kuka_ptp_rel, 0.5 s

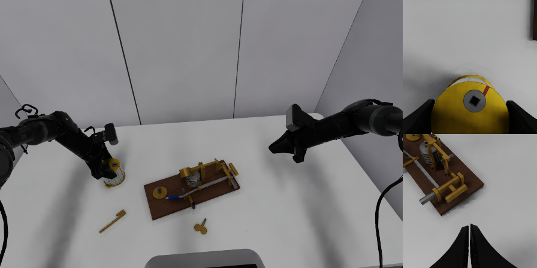R joints -15 110 -71 53 62 -112, 398 -244 153, 26 68 -69, 93 -36 0, 0. L joints 1 124 -88 -23 53 86, 447 251 58, 13 -32 -94, -95 -33 -2, 64. Camera -36 -13 635, 73 -4 -69, -7 -100 -1

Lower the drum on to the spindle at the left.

L: PTP_REL {A1 -0.57, A2 -5.23, A3 -5.57, A4 3.96, A5 10.33, A6 -7.22}
L: GRIP(49.6)
